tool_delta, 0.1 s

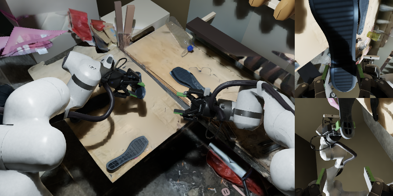R 118 943 515, -98 0 18, -9 87 -49, 74. L -39 989 606, 79 62 -2, 56 -69 46, 51. Camera 1206, 0 87 49, 100 0 0

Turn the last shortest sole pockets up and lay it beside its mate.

R500500500500500500499 L438503494479486502460
